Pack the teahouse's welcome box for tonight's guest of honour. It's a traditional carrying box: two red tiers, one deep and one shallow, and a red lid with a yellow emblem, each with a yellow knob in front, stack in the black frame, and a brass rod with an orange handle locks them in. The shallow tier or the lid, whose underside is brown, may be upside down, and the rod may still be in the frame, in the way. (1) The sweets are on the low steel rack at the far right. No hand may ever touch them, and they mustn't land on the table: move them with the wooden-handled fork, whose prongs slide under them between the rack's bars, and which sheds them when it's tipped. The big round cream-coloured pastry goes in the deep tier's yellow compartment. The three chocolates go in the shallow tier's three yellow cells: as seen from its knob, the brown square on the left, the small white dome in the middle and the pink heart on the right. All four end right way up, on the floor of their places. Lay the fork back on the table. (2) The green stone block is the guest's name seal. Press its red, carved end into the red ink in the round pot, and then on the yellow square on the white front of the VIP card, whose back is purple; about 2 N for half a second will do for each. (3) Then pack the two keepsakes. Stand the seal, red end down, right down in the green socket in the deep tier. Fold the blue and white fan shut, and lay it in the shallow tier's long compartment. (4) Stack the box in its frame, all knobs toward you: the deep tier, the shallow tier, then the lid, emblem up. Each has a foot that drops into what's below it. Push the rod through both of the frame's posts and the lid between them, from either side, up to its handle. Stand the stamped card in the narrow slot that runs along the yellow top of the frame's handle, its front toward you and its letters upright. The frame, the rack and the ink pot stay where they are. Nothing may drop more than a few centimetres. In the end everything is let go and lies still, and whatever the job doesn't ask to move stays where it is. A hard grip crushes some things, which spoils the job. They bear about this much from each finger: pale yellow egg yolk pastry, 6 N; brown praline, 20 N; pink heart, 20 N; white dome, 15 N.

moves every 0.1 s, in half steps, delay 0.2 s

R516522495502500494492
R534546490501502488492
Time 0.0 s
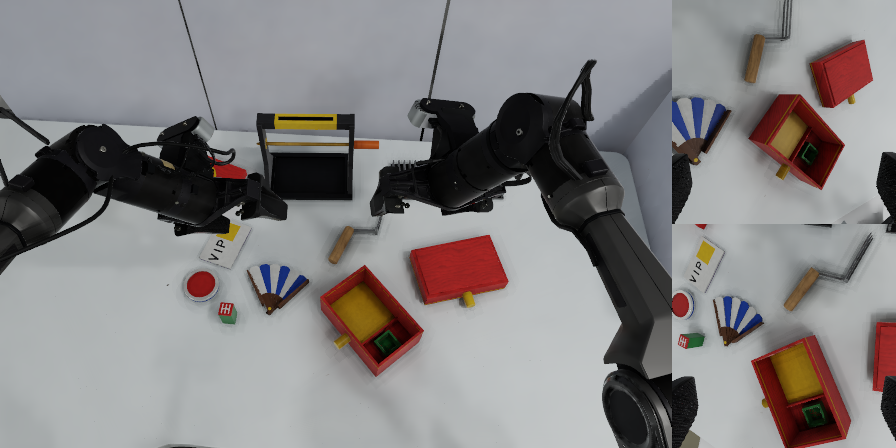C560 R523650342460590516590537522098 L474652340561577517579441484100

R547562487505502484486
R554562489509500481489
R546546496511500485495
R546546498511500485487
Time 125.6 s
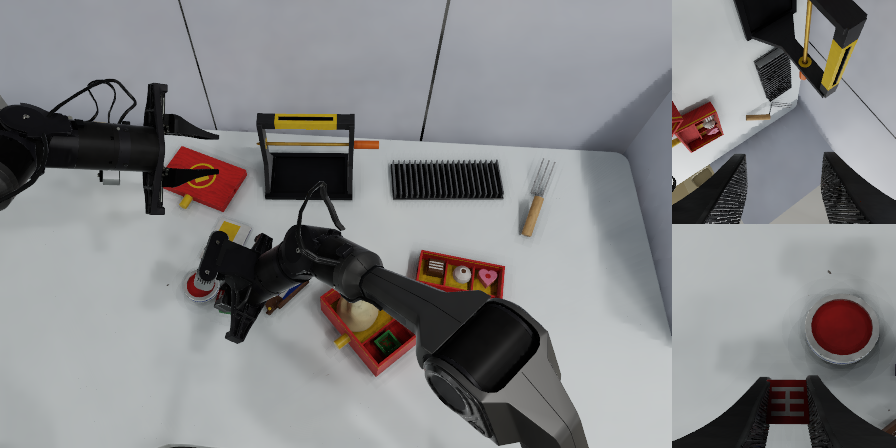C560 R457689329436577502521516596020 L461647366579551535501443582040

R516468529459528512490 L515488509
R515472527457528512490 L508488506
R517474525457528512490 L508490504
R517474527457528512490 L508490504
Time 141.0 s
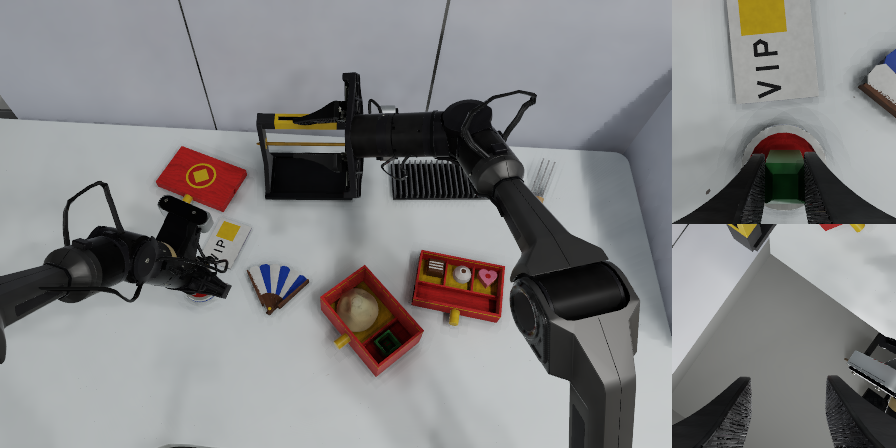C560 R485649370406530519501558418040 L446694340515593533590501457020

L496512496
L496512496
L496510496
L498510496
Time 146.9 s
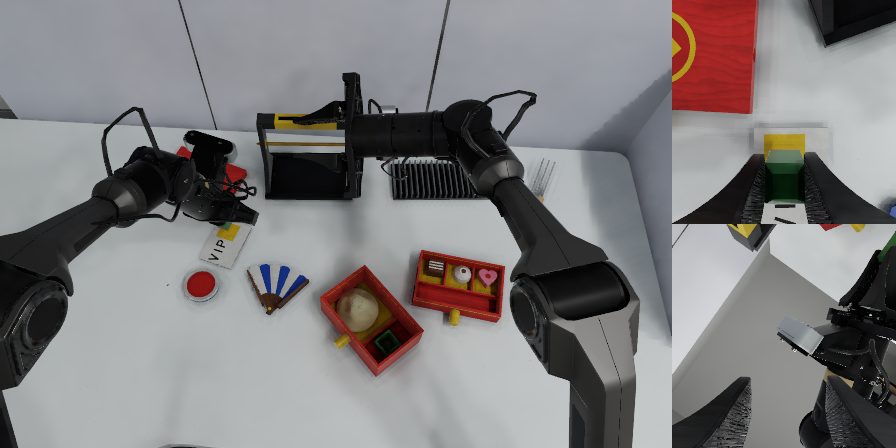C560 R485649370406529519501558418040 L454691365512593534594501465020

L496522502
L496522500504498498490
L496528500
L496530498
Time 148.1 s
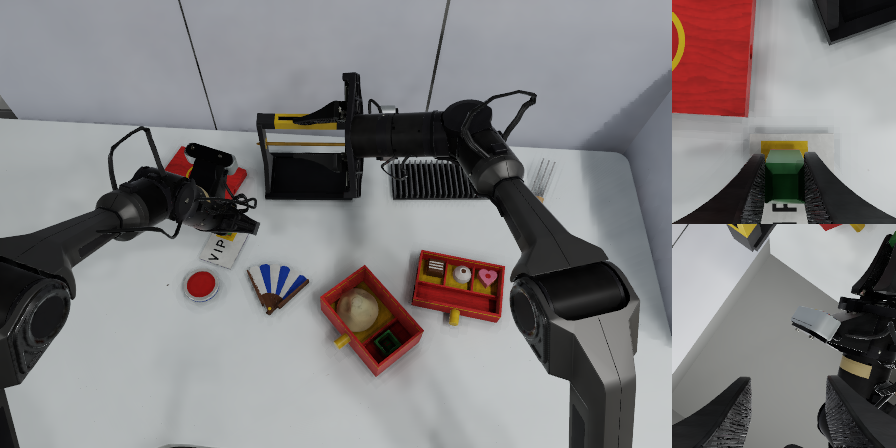C560 R485649370406529519501558418040 L454696366514591538594501465020

L498510498
L498510496
L498510496
L498508496
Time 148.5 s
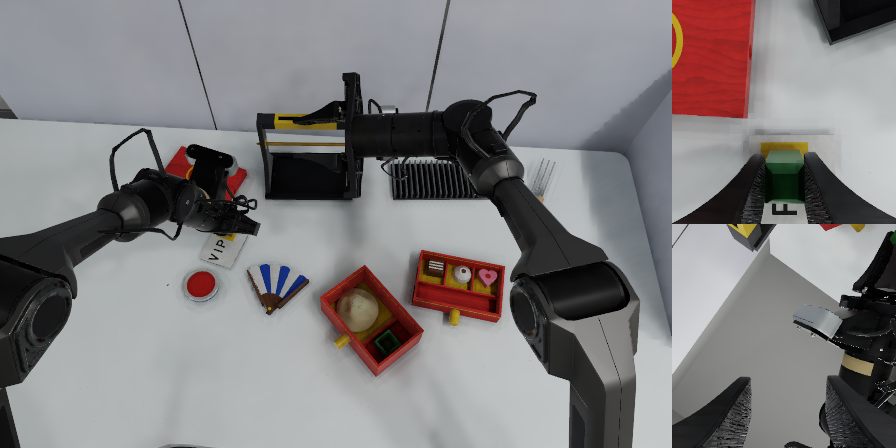C560 R485649370406529519501558418040 L454696366514591539594501465020

L498508494
L498508494
L498508496
L498508496
L498508494
L498508496
L498508496
L498508494
L498508494
L498508496
R525506489503500488500 L500496498
R551510477507498478500 L500484500
R575512470510498469500 L502478502
R584510467512496467500 L502472502
R574510468510496469500 L502468506
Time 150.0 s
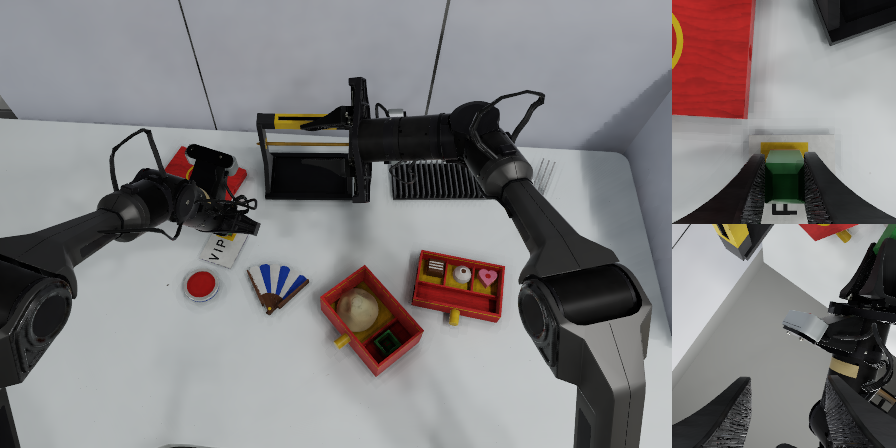C560 R493651367410539520508559419040 L454696366513592537594500465020

R572512468508496470500 L505464510
R574514464508494468500 L505462512
R578514464508494468500 L505460512
R582514464510494465500 L503456510
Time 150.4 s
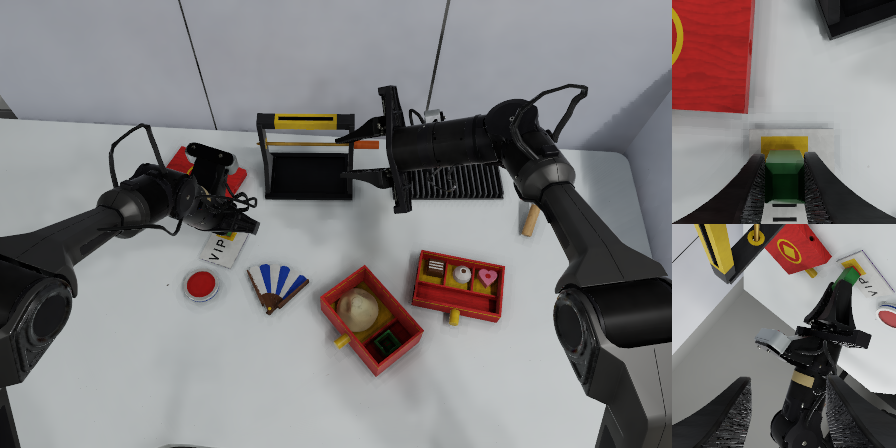C560 R504652362416550520518560422040 L454695366513593536594500465020

R584514465510496465500 L502452508
R584514465510496465500 L504446508506500498490
R584516465510496465500 L505440510508500498490
R586514463508494466500 L505438510508500498490
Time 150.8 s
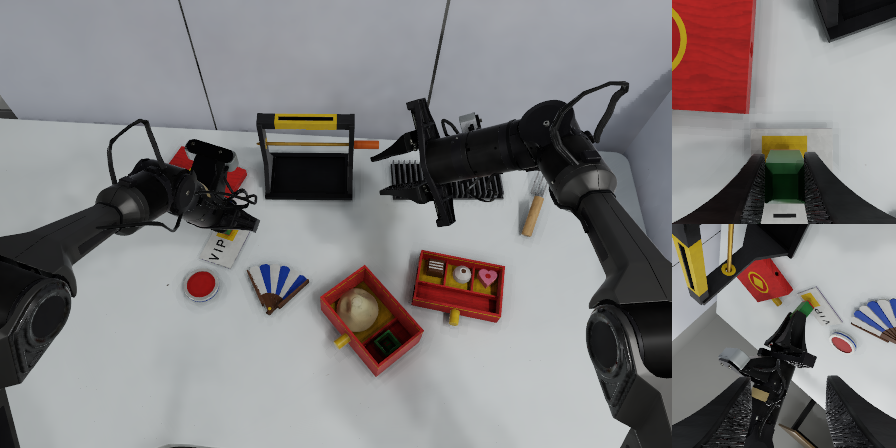C560 R519654356427565521531559426040 L454692366513593535594500465020

R586514465508494466500 L503440510506500498490
R586514465508496466500 L502444508
R586514465510496465500 L502450508
R586514465510496465500 L502454508
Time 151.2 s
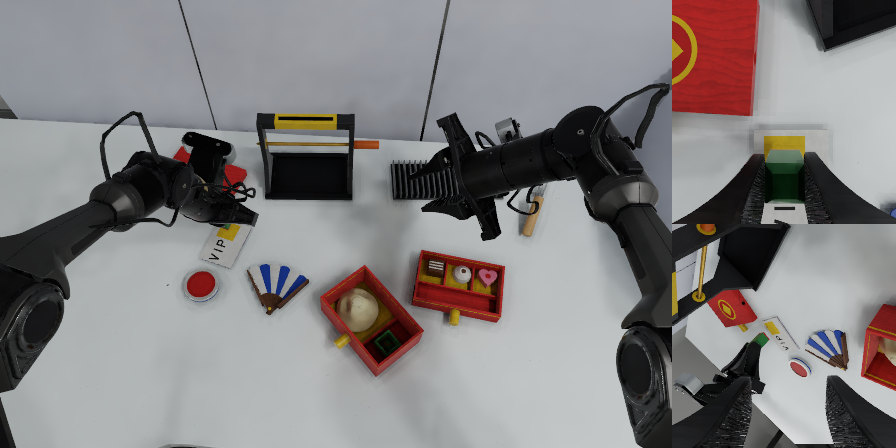C560 R531655351437574521542556429040 L454689366513593536594500465020

R588514467510496465500 L520452495504504498490
R588512469510496463500 L535450482504508498490
R588512469510496463500 L547448473502510498490
R591512471510496463500 L558450463502514498490
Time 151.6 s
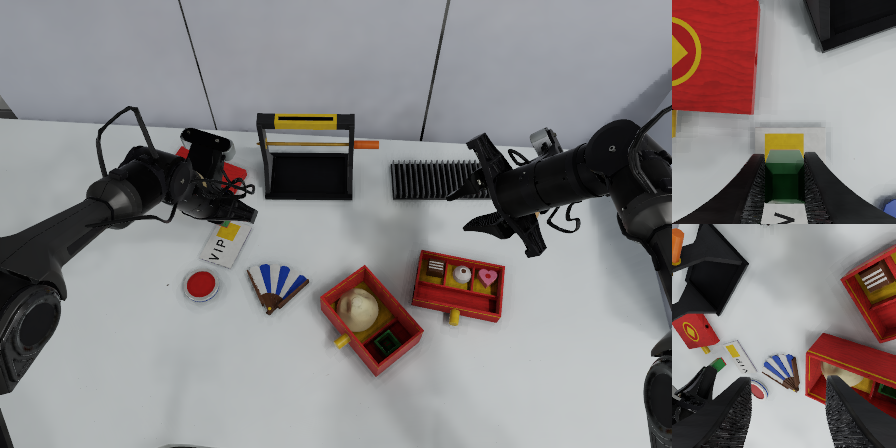C560 R546658343451584523555550432040 L456686364513593535593500464020

R593512473510496463500 L564454455500514498490
R593510473512496463500 L566454452500516498490
R591510473512496463500 L567456448498516498490
R591508473512496465500 L569458446498516498490
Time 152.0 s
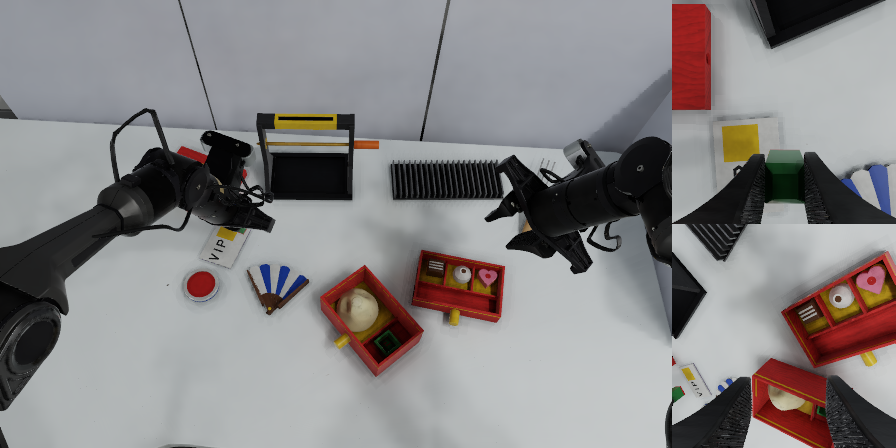C560 R560660338466591525564542436040 L466682358517593532590499456020

R591508475512496465500 L573458444498516498490
R565504485509498474500 L552462461500512498490
R565504487509498474500 L552464461500512498490
R573504482510496469500 L558462459500514498490
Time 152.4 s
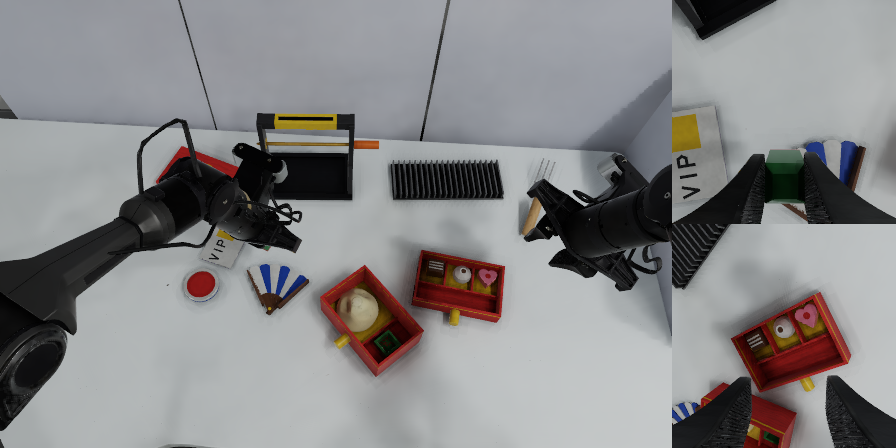C560 R571661333478593528571535438040 L475681350518594528586498449020

R585504477512496465500 L571458450500516496490
R567502484511496473500 L556460463502512496490
R567502484509496474500 L556462463500512496490
R573502482510496469500 L560464459500512496490
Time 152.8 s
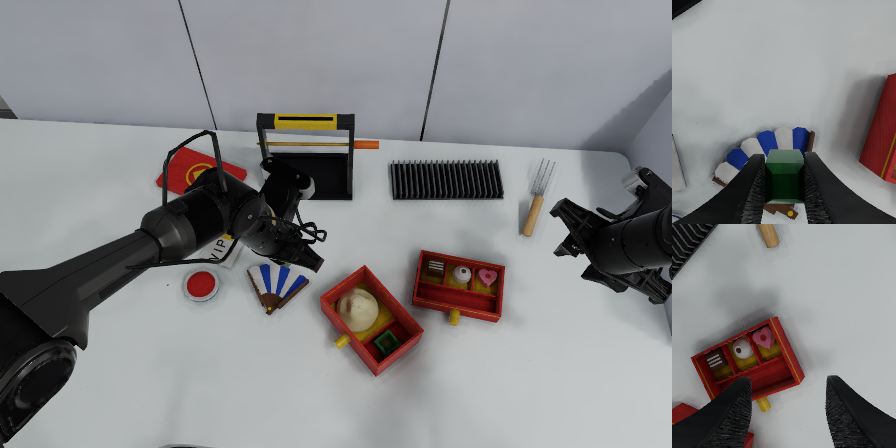C560 R581662329490595531576527441040 L484680342520595524582497443020

R585504475510496465500 L571464450498516496490
R567500484509496472500 L554470461500512496490
R567498484509496472500 L554476461498512498490
R571498482510496469500 L560478457498512498490
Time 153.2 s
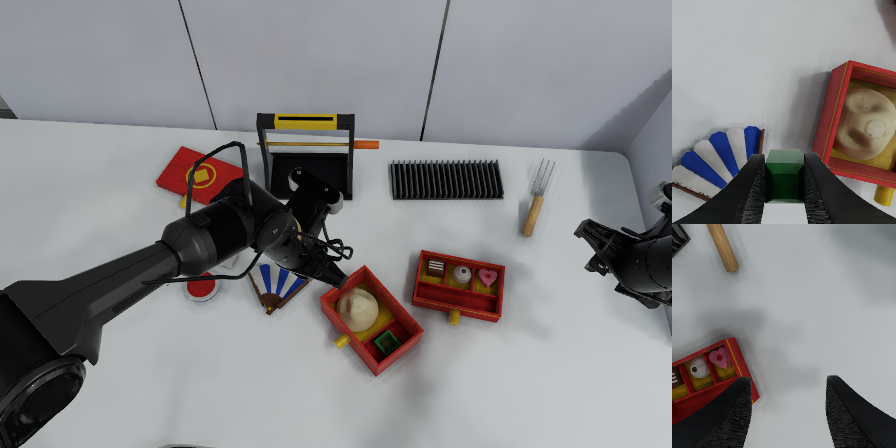C560 R591664325502594534580519443040 L493677336523595521577496437020

R583500478510496467500 L571478446496516498490
R563498487509496474500 L554478459498512498490
R555496489509496476500 L554482459498512498490
R554496489509496478500 L556484457498512498490
